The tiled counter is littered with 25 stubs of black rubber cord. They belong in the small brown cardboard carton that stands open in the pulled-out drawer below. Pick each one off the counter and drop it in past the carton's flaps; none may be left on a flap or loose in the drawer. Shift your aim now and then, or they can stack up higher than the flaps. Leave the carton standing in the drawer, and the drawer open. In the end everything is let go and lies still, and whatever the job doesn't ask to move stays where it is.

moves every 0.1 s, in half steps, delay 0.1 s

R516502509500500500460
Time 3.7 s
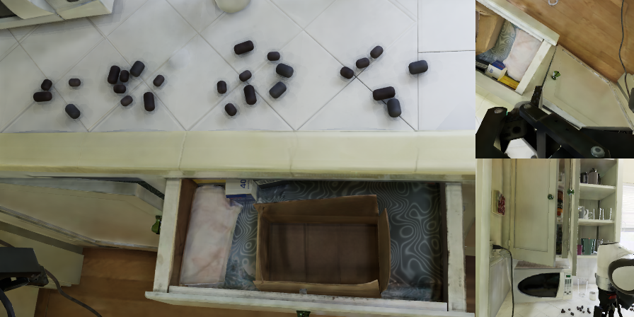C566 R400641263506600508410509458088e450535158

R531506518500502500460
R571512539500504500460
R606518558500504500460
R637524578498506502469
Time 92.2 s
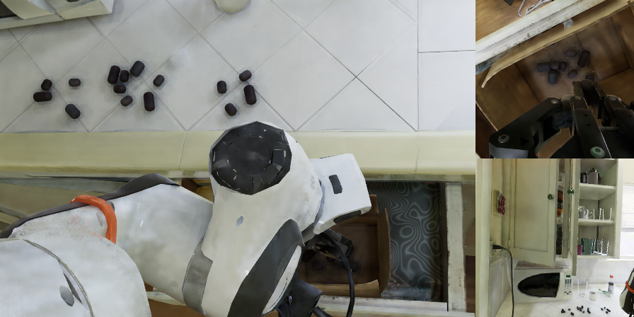C566 R474698285500600498415501552015e445543221

R499498494
R496498493
R496498493
R497496495
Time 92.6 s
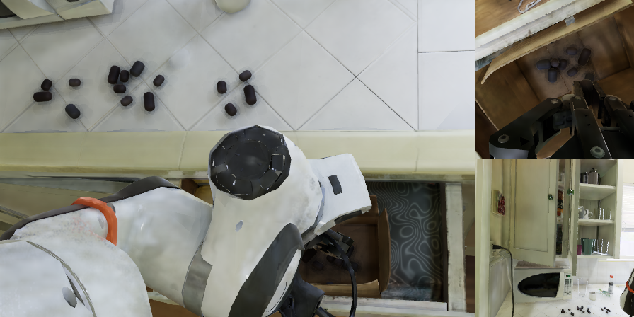C566 R474698285500600499414501550015e445543221

R497496497
R498494498
R498494500
hold
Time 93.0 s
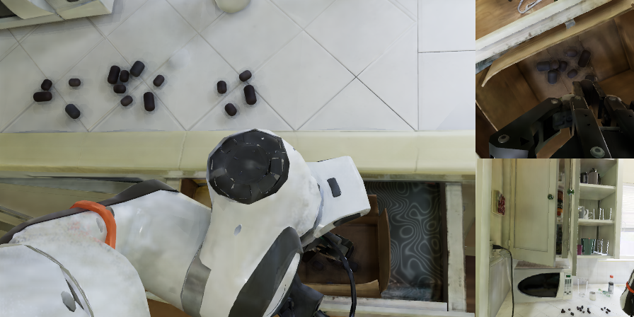C566 R474698284500600499414501550015e445542221

hold
hold
hold
hold
R502502500500500500519
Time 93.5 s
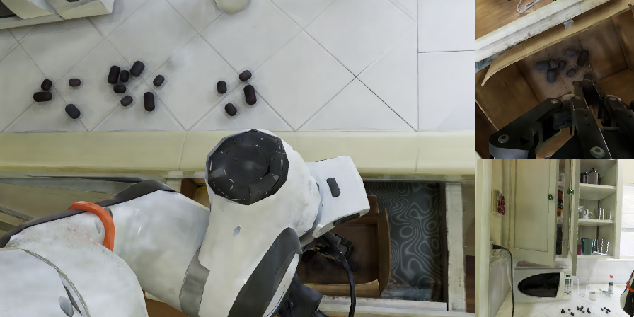C566 R473698284500600500414500550015e445542220

R502502500500500500519
R502484500500500500518
R502466500500500500509
R498420502
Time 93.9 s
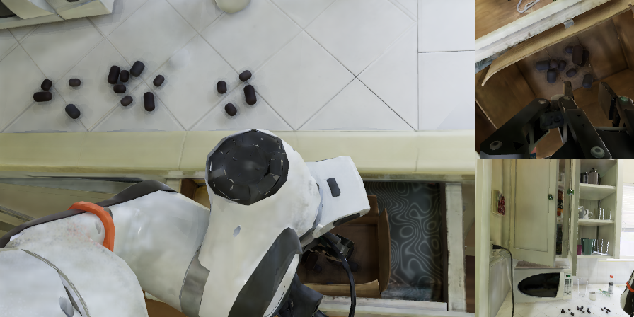C566 R474697285500600500413500550033e446541219

R493380504498500502500
R476344522498494502500
R464324539501488504500
R448340576501482504500
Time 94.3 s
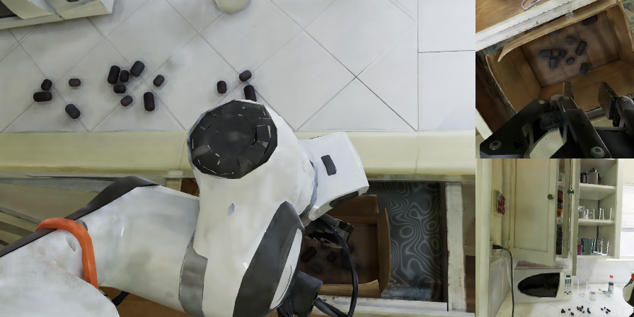C566 R474683287501600500411501546033e448537208

R438364604498480502500
R428414633496476499500
R423458655493472497500
R421496668493472495500
